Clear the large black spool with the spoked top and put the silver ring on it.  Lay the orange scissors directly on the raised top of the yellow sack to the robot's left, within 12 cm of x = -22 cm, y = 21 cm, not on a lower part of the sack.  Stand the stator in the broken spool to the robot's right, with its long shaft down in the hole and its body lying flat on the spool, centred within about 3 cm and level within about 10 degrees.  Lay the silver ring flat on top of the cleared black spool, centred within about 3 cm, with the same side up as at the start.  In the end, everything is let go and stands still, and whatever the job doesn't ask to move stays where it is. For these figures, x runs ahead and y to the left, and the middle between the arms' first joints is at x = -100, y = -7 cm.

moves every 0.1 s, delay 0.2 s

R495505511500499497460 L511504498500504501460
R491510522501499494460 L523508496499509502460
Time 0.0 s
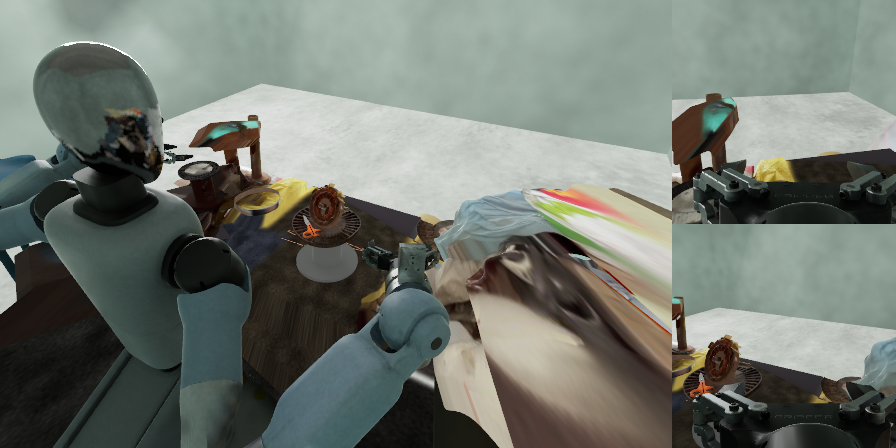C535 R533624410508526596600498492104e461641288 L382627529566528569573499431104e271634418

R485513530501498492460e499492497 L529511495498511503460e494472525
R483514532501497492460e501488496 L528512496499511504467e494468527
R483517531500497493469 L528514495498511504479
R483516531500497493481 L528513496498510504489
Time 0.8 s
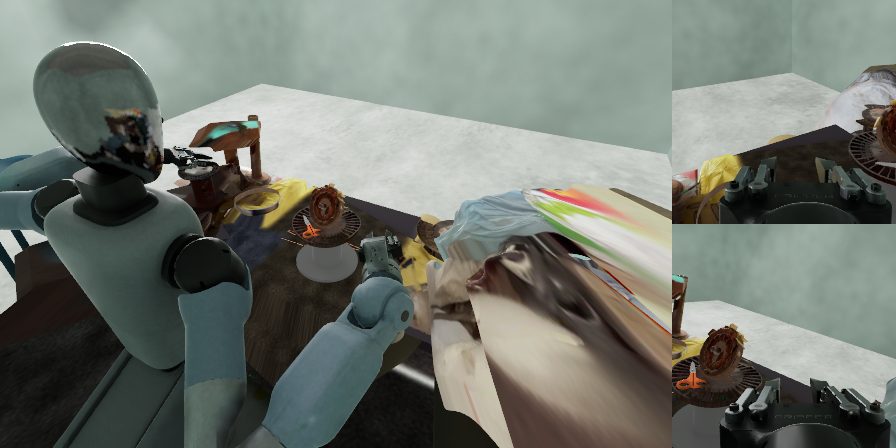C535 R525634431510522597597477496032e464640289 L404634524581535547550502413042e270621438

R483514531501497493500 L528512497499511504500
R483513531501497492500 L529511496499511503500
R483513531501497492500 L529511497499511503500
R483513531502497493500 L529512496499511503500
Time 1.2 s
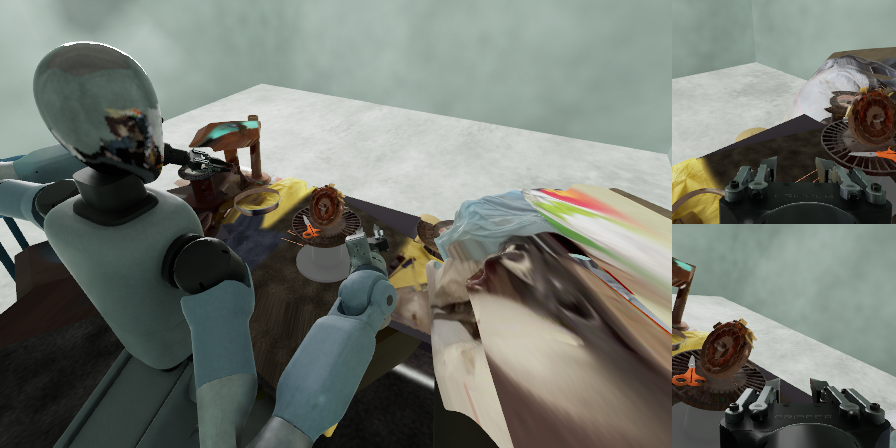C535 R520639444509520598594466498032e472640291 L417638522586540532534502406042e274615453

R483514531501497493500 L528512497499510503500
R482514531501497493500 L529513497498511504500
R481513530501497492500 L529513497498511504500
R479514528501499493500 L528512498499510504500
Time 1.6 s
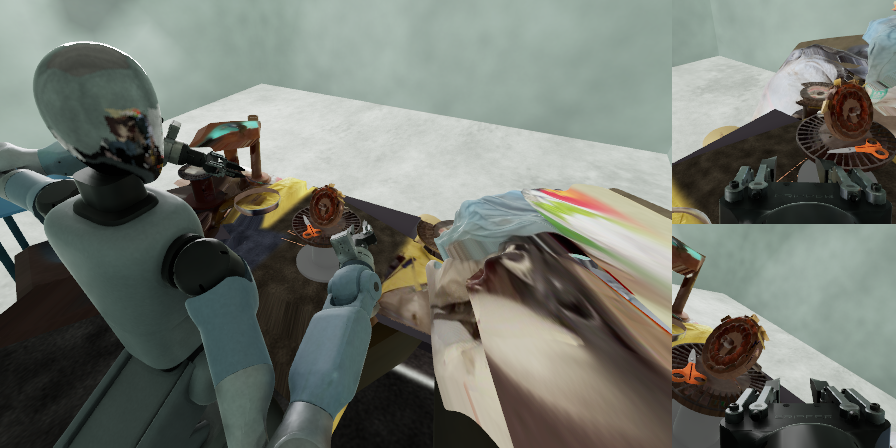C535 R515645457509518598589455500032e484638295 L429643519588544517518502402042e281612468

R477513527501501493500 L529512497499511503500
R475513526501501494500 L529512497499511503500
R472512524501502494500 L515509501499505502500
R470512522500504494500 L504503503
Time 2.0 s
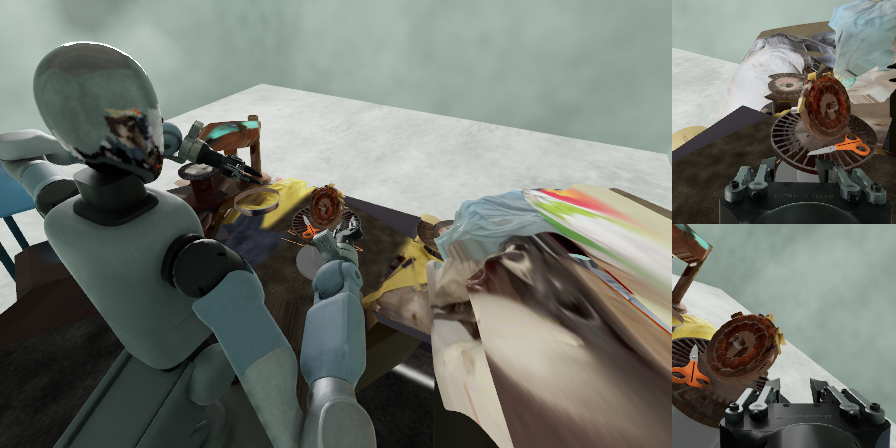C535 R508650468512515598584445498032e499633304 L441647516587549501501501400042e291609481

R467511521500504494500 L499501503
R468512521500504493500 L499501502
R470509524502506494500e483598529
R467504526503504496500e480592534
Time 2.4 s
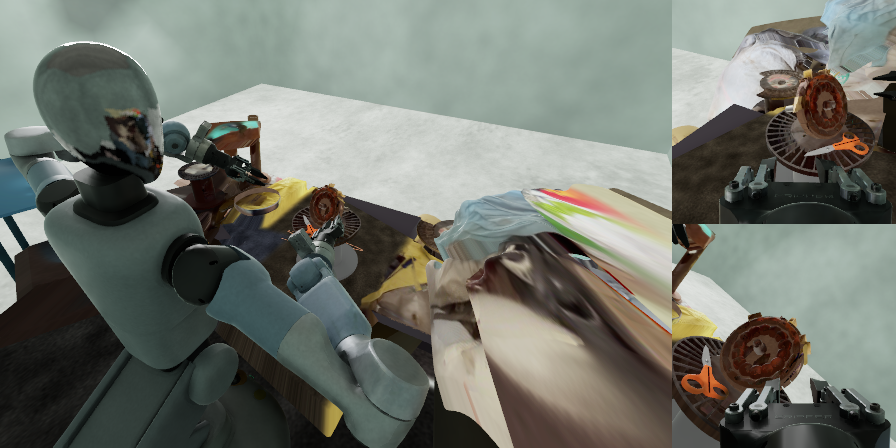C535 R499656476520513597578438493032e516629320 L444648516587550499498500400042e295608485

R472502520502502498500 Le500494500
R491502508 Le501494500
R495503508501503500500 L500498501
R499502511501506500500 L501498500
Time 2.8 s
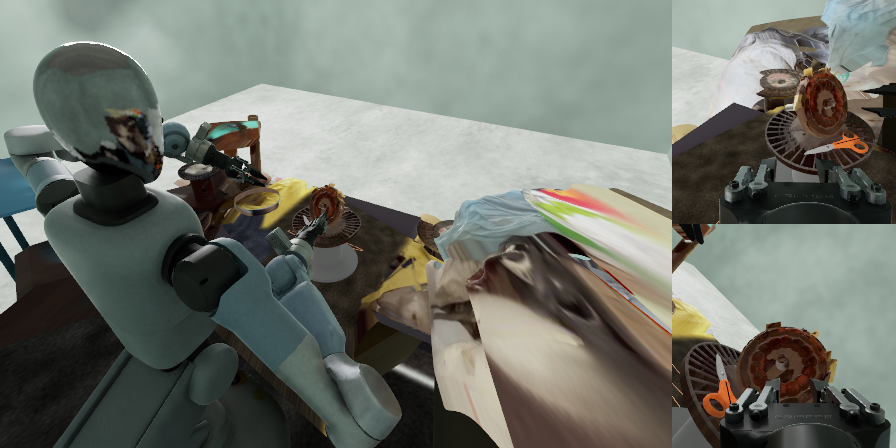C535 R489658484526510596573433487032e509658330 L444649516587550498498500400042e295607485

R497504511500505501500
R498501509500504500500e504509521
R499501507500504500500
R498501507500503499500e543465541
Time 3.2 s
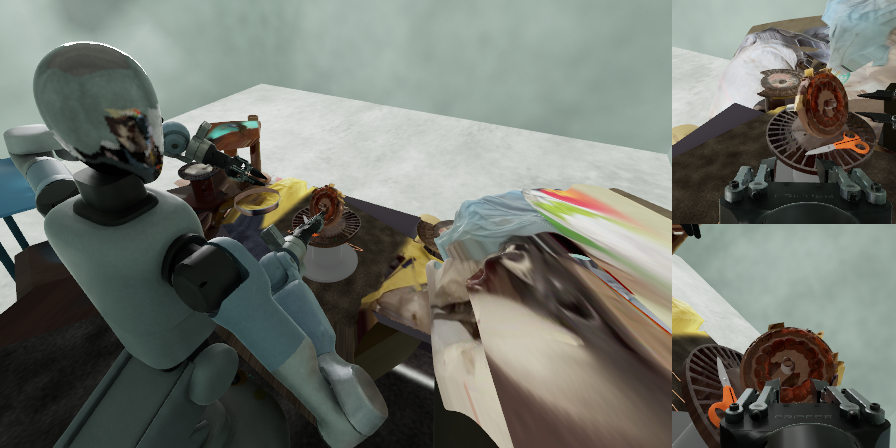C535 R488659487533509594572433482032e507666337 L444649517587550499499500400042e295607485

R498500507500502498500
R497499507500502498500
R499501506e517484531
R498498506500501499500
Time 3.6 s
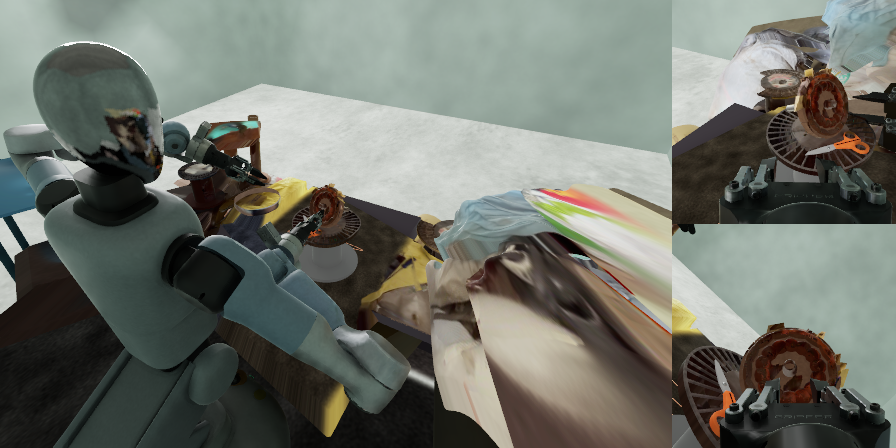C535 R488660489537509592571433478032e518658350 L444649517587550499499500400042e295606485

R500499502 Le501494500
Re502498506 Le501494500
Re502497504
hold
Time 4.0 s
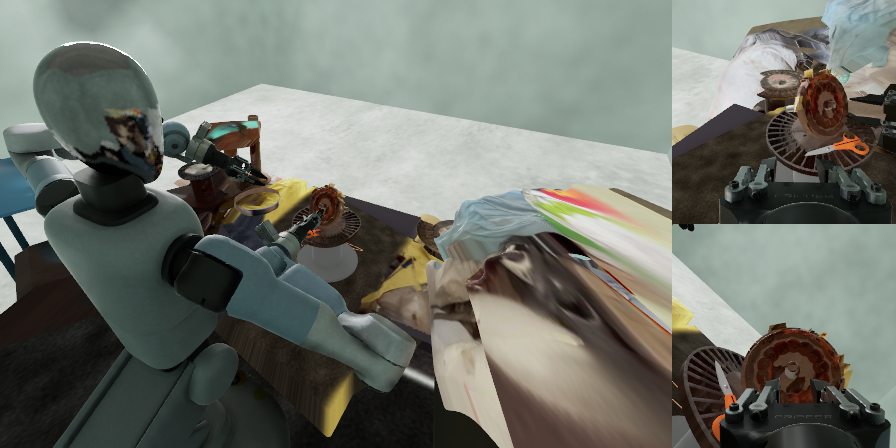C535 R488660491539510592571433477032e522654357 L444648517587550499498500400042e295606485

hold
hold
hold
hold
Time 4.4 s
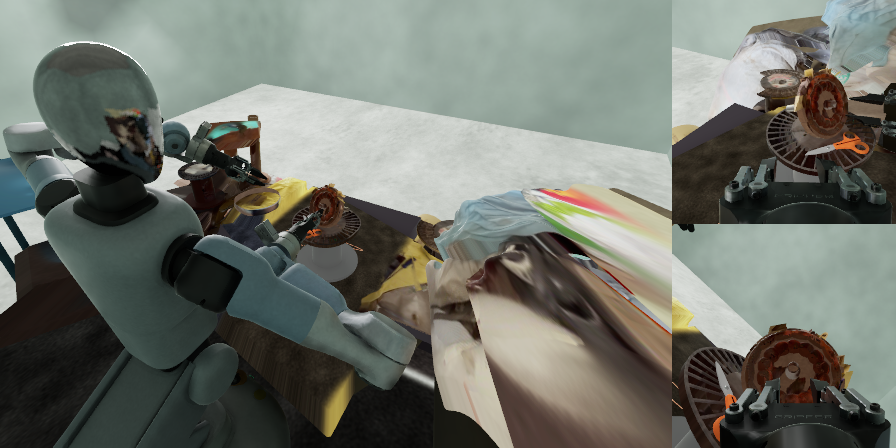C535 R487660491539509592571433477032e522654357 L444649517587550499499500400042e295605484

hold
hold
hold
hold
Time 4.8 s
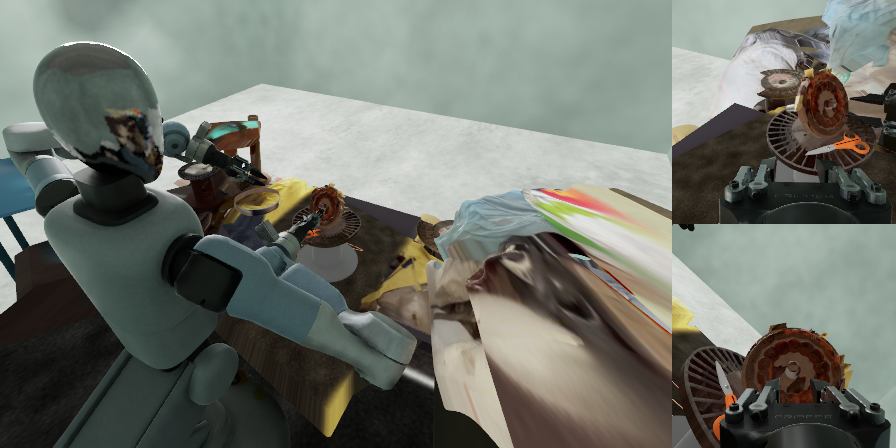C535 R488660491539510592570433477032e523654358 L444649517587550499499500400042e295605484

R500499502
R500499503
R500499504
R500499505e507490508
R499498505500499500500e509486510
R499496505
R500498505500498499500
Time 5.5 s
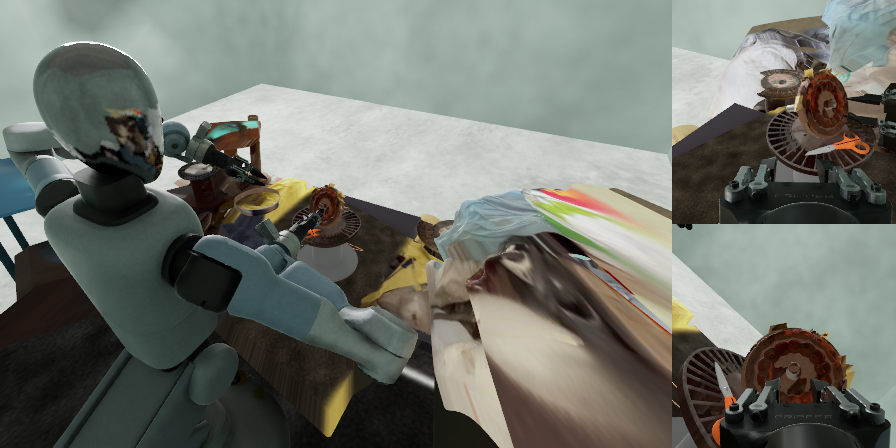C535 R488660492539510592571433477032e524652360 L444648517587550499499500400042e295605484

R500499505
R501499504
R500499505e506488508
R499499505500499500500e507486510
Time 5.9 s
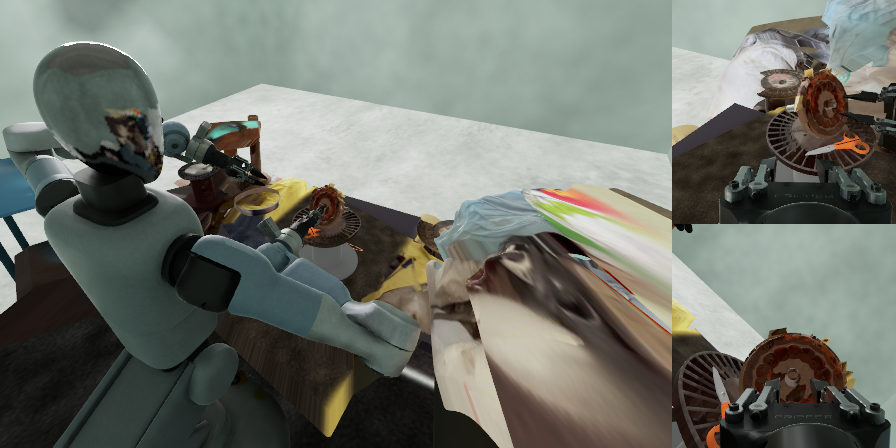C535 R488659494537509592570432478032e525649361 L444648517587550499499500400042e295605484

R499497505501498499500
R501500504
R502501505
R502501505e504491507
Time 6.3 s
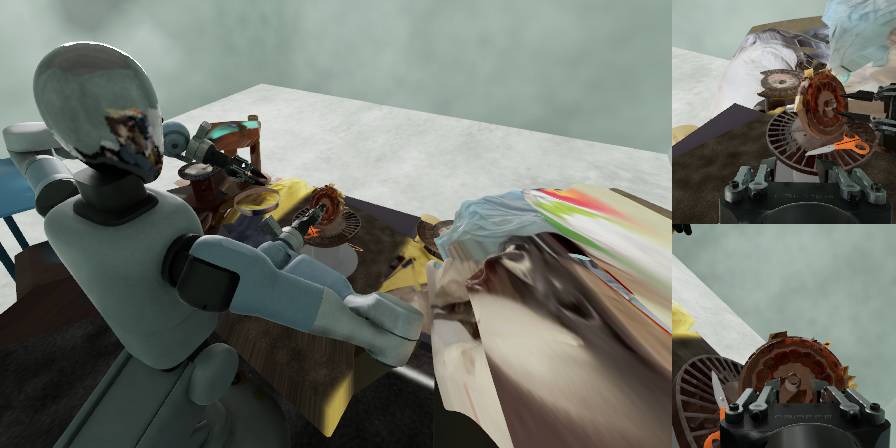C535 R488658496536509593571432479032e527646364 L444648517587550499499500400042e295605484

R501501505e505489509
R501500504
R502500504
R501501504
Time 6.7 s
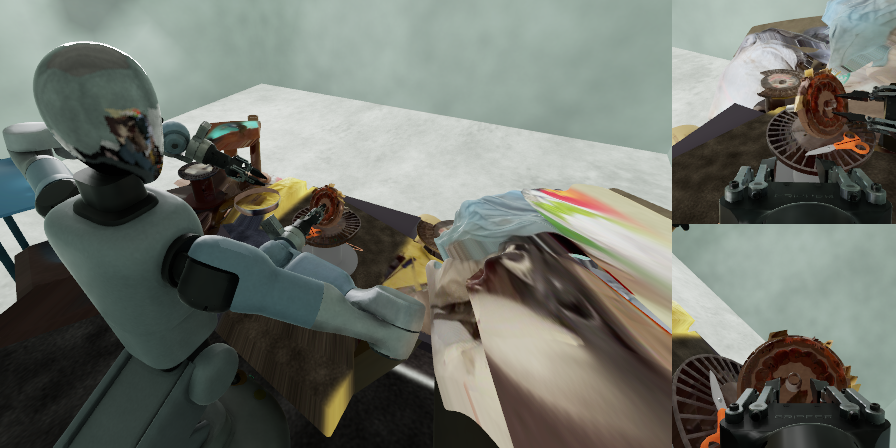C535 R489659498536509593571432479032e528643366 L444648517587550499499500400042e295605484

R501502504
R500501505e504491508
R500500500
R500500500
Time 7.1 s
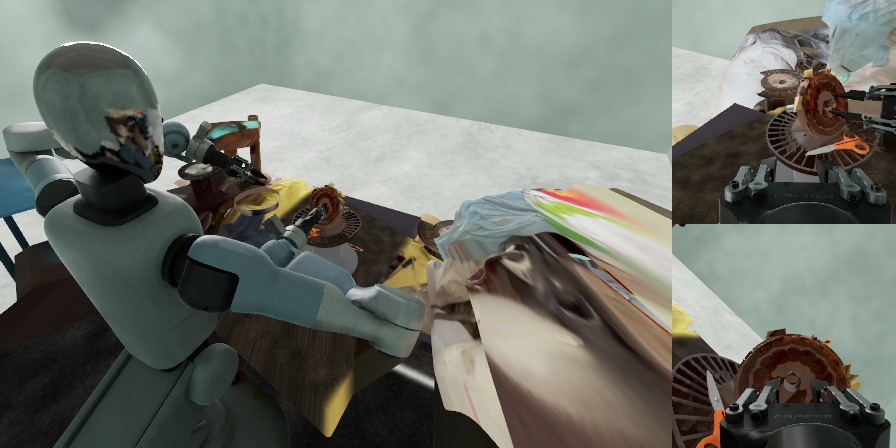C535 R490659499536509593571433479032e529642367 L444648517587550499499500400042e295605484

hold
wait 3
R498500502
R498500502
R498500502
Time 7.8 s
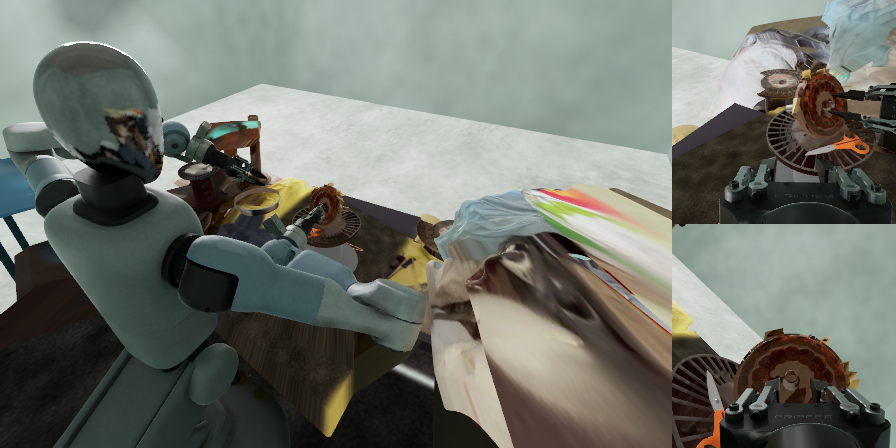C535 R490659499536509593571432479032e530640368 L444648517587550499499500400042e295605484

R499500502e502493508
R499500502e503492510
hold
R500500500
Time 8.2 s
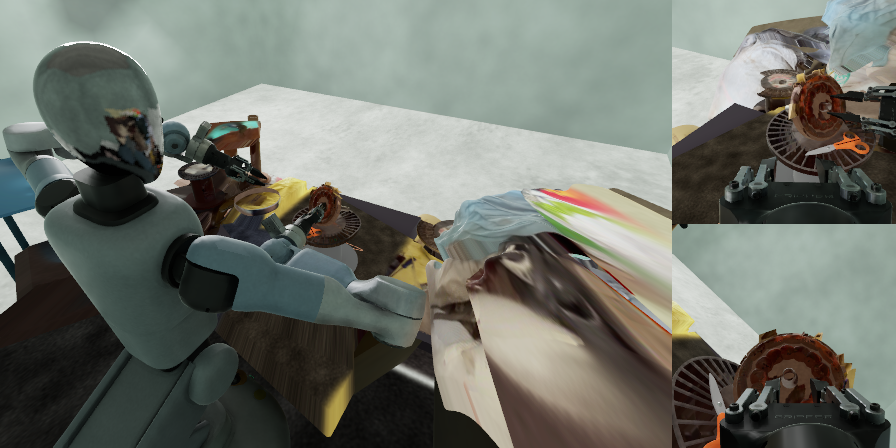C535 R489659500536509593571433479032e530640370 L444648517587550499499500400042e295605484

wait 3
R499499499
R497498498
R496498500500503500500
R495499502500505501500
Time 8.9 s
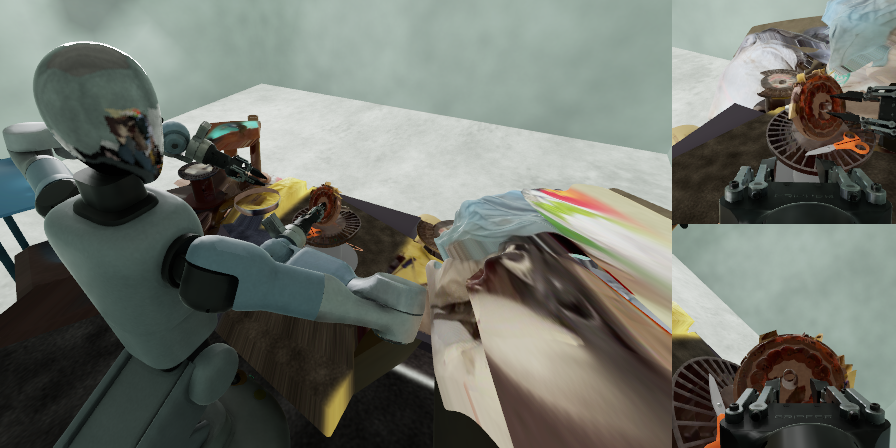C535 R489659500536509593571432479032e530639372 L444648517587550499499500400042e295605484

R493500503500504501500e495509521
R497500502e498502512
R498499501
hold
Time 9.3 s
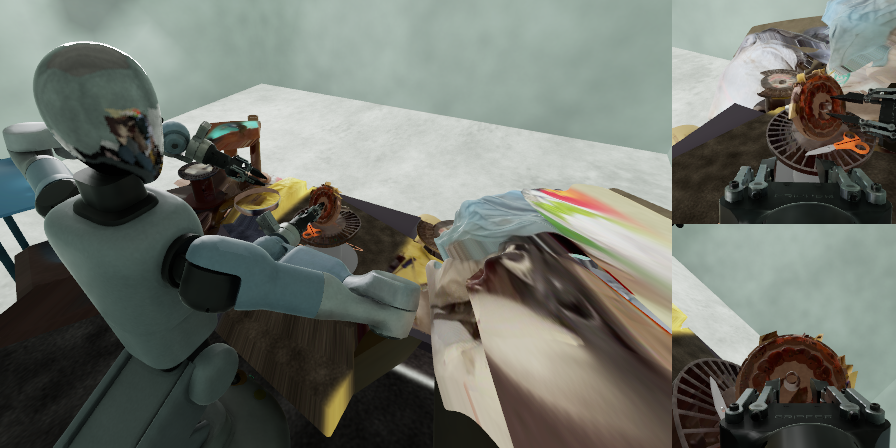C535 R488659500541509591570433475032e529642377 L444648517587550499499500400042e295605484

hold
R499500502
R499501504
R499501503
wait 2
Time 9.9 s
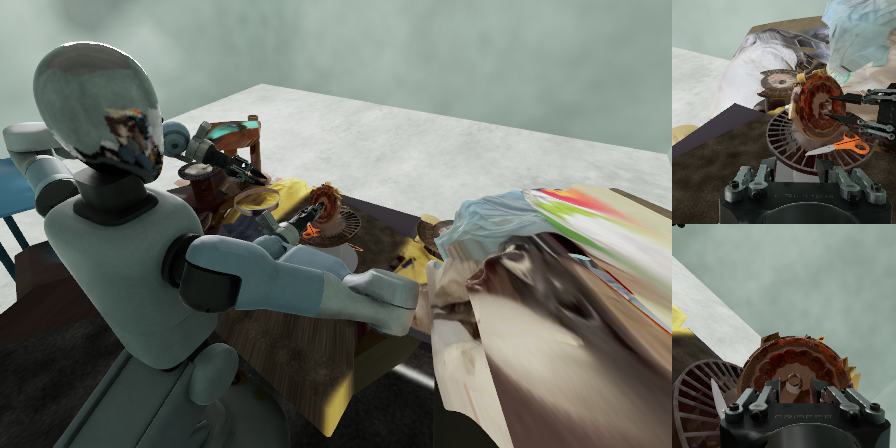C535 R488659501542509590570433475032e528642378 L444648517587550499499500400042e295605484

hold
R499500500500500500468
R500500500500500500468
R500500500500500500480
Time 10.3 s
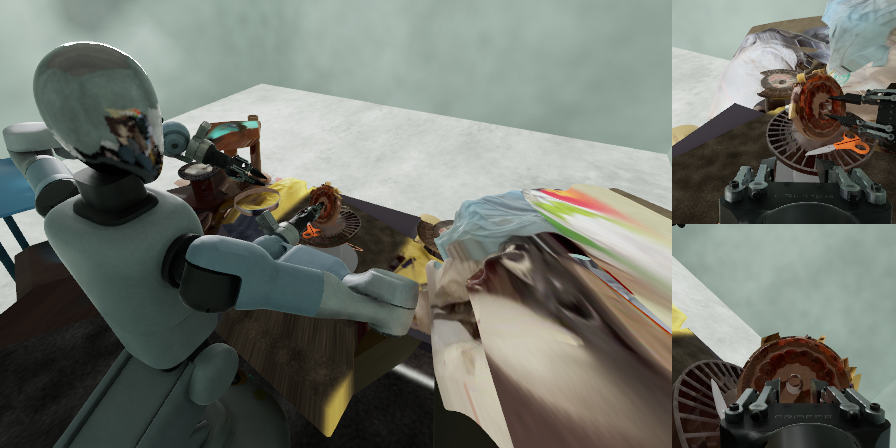C535 R488659501541509591570433475027e528642378 L444648517587550499499500400042e295605484

R500500500500500500487
R500500500500500500487
R500500500500500500487
R500496500
R500491500
R500484500
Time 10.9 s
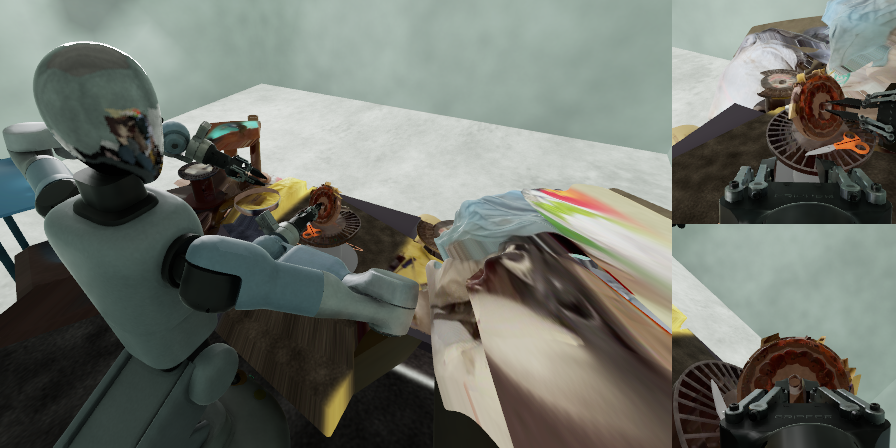C535 R488659501542509591569433475015e528642378 L444648517587550499499500400042e295605484

R500477500
R500470500
R500464501504500500490e505485505
R502467501505501499490e504487505
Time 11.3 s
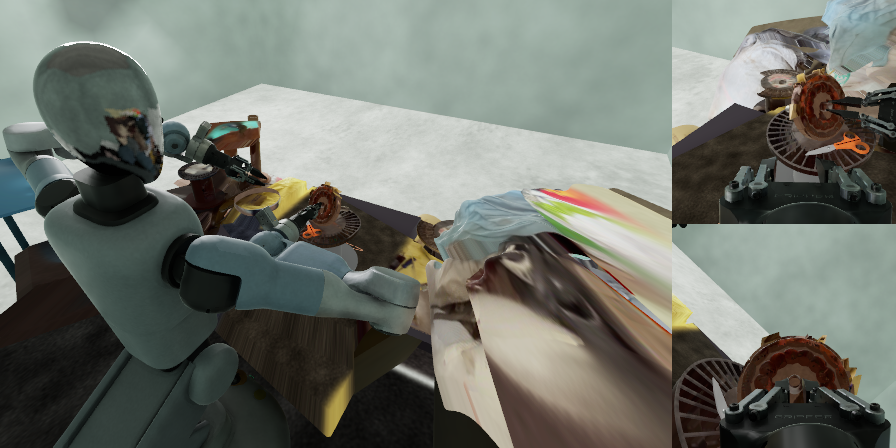C535 R487659501541514590570432479015e529641379 L444648517587550499499500400042e295605484

R503472501506501498490
R503479501505501498490
R502481501505501499490
R503480501506501499490
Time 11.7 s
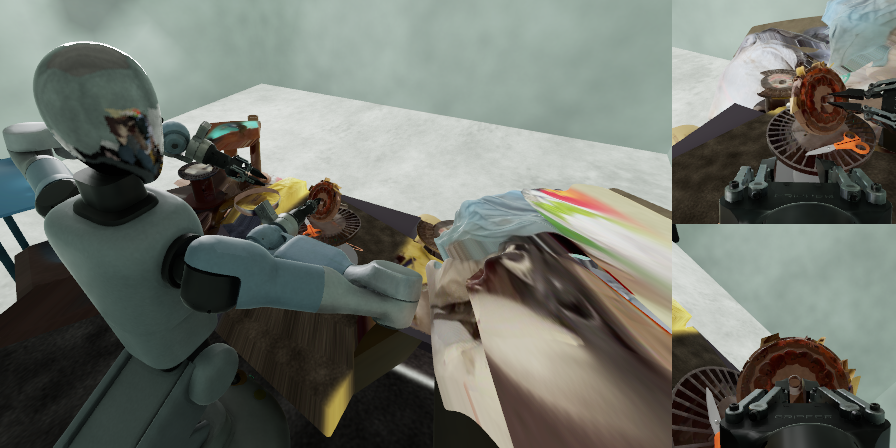C535 R487655501541515590571432479015e530638380 L444648517587550499499500400042e295605484

R503479501506501499490
R502483501504501499490
R502489500
R501495500
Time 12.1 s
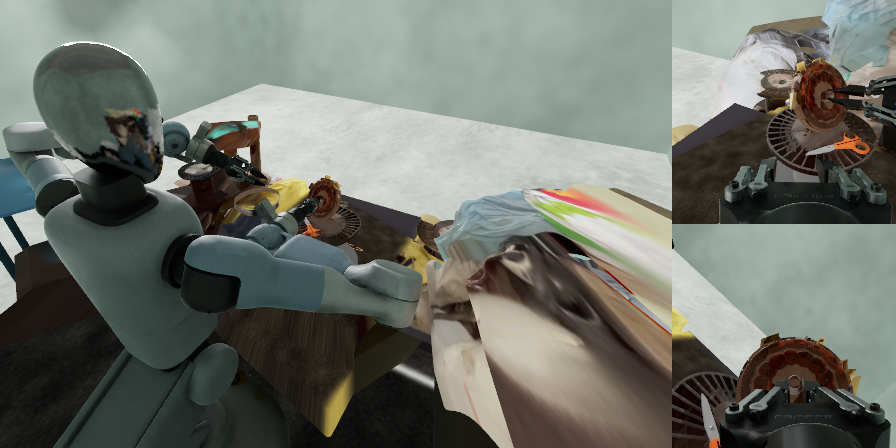C535 R487652501541512590570433477015e530638380 L444648517587550499499500400042e295605484

hold
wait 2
R511494502499503503490
R522489503497506505490
R532483504497509506490
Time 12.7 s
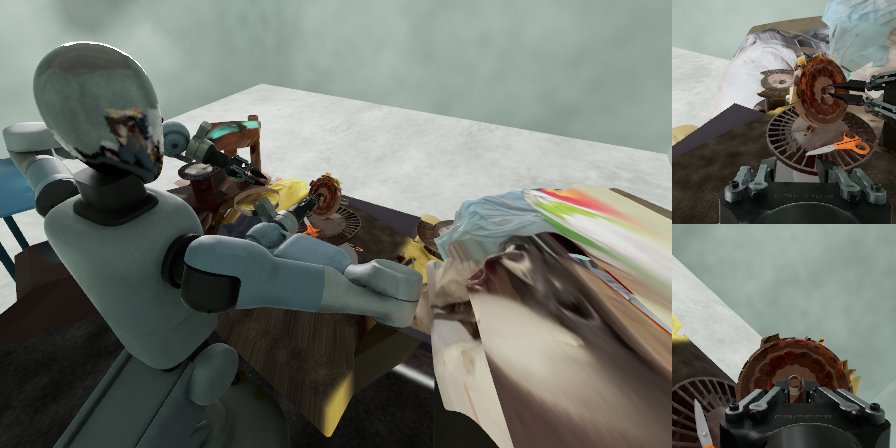C535 R488651501542512590571433476015e530637380 L444648517587550499499500400042e295605484

R536481506497510507490e505479504
R533484506497508507490e505476505
R533483505497509507490
R536484505496510507490
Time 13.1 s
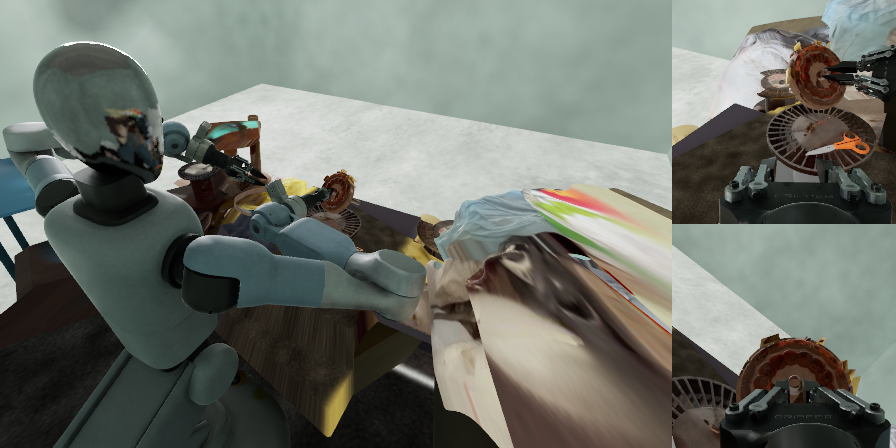C535 R499646503550522584574440472015e531632381 L444648517587550499499500400042e295605484

R533486506497508506490e504476504
R534487506498508506490
R537492506497509508490
R537495505497509508490
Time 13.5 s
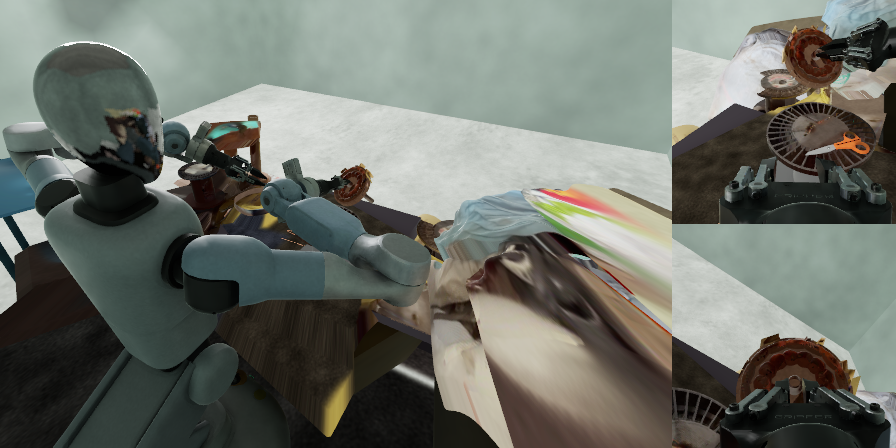C535 R511640504556531577577446466015e533624382 L444648517587550499499500400042e295605484

R538493506499508507490e502478497
R539495506499508508490e502475497
R539498504498508508490
R540500505498508508490
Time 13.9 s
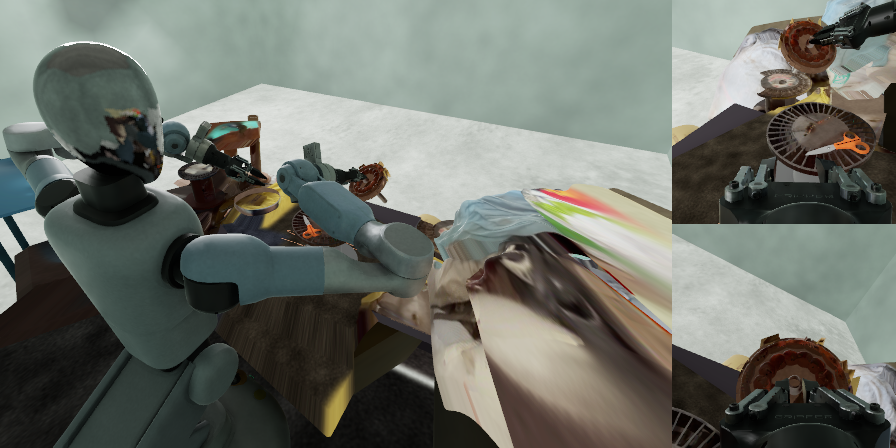C535 R524638507560540569579454459015e533618382 L444648517587550499499500400042e295605484

R539502506498508509490
R538501505498508508490e500482502
R537501506499508509490e500479502
R538502506500508509490
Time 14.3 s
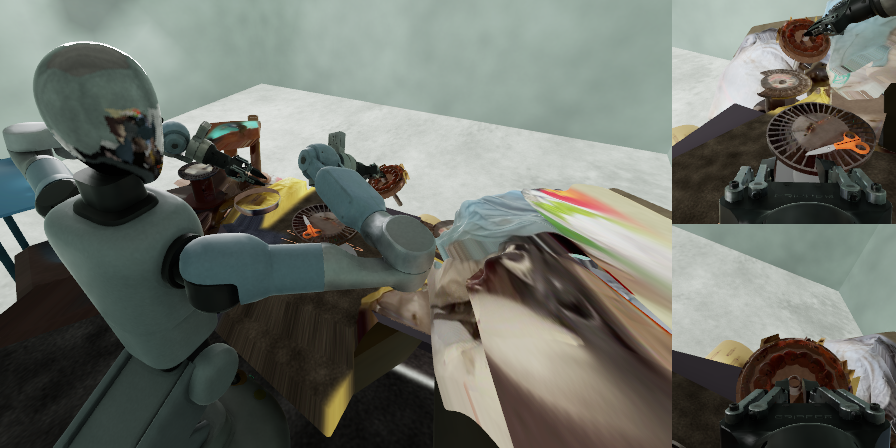C535 R539638508562548561578461451015e533614382 L444648517587550499499500400042e295605484

R538504505500508509490
R536507505500508510490
R535507507501508510490e498486506
R535505507501507509490e498482506
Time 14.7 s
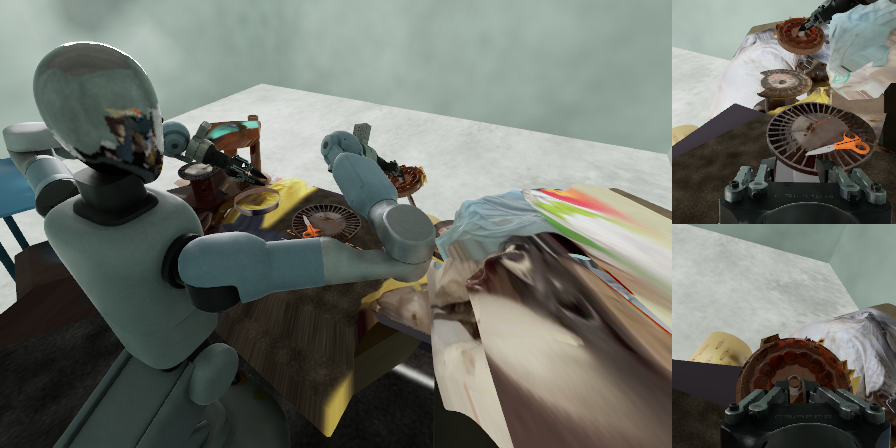C535 R553639510563556554576470443015e533609383 L444648517587550499499500400042e295605484

R536508506501507508490
R537512506501507508490
R533515506501506508490
R532520505500504508490e498492507
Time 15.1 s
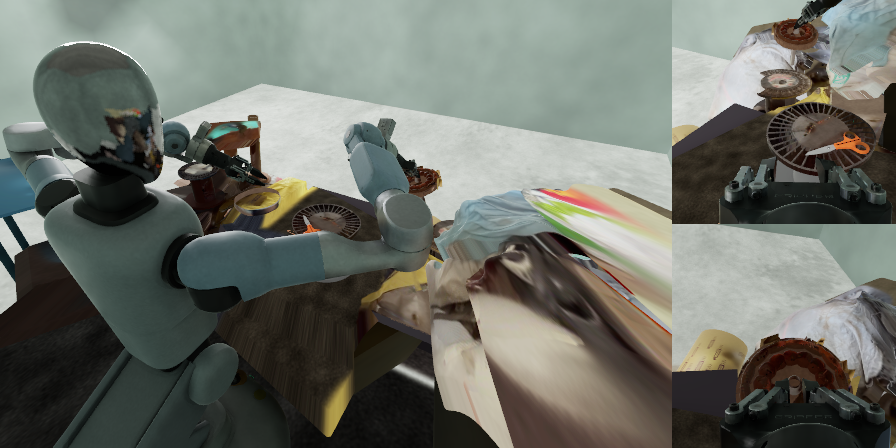C535 R567641513561562549573479435015e533605386 L444648517587550499499500400042e295605484

R531522506501504507490e498491507
R531519505501504505490
R532517506502504505490
R532521506502504506490
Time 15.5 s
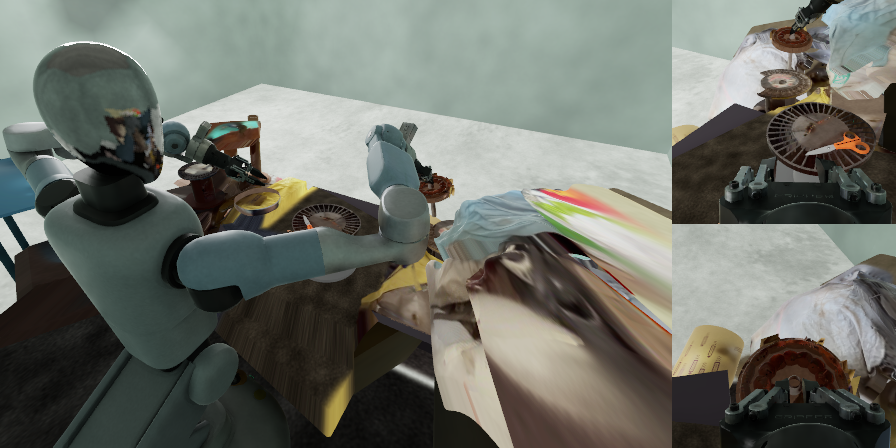C535 R579648515559567546571486431015e532603389 L444648517587550499499500400042e295605484

R530525504501504506490e496497514
R531524504501504506490e495495516
R531519505502504505490
R530514505503505505490
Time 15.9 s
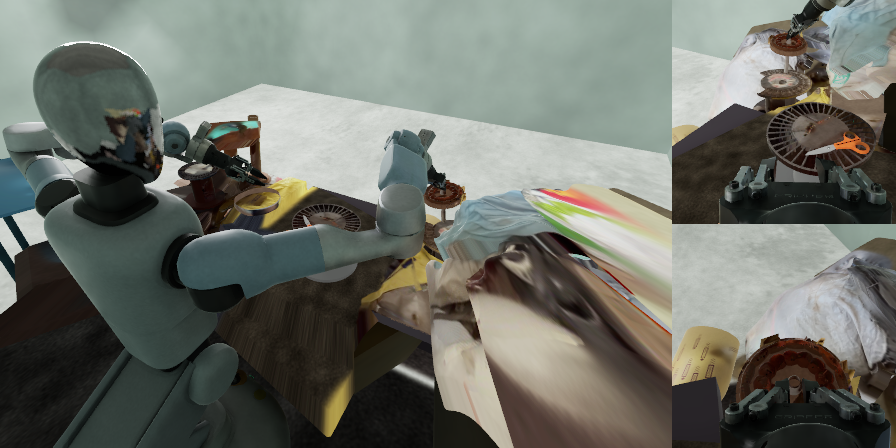C535 R590656517556570545569491428015e531604394 L444648517587550499499500400042e295605484

R520514502501503504490
R516514501501502503490
R515511504502502503490e494494513
R514511504502502504490e494492514
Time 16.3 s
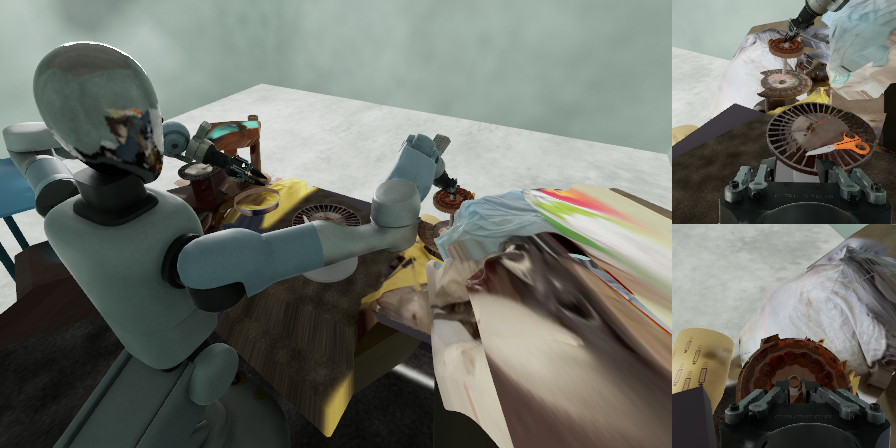C535 R600661519555571543566494425015e529604400 L444648517587550499499500400042e295605484

R514506502501502502490
R514500501502503502490
R511501501502502502490
R507504502502501502490
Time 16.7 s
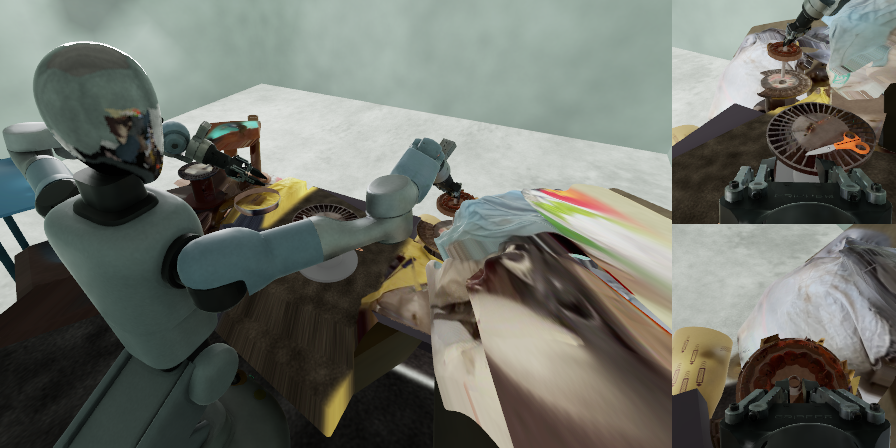C535 R604665520554573542565496424015e527604405 L444648517587550499499500400042e295605484

R506506502
R506505502e496493508
R506505501501501502490e495492508
R508500501
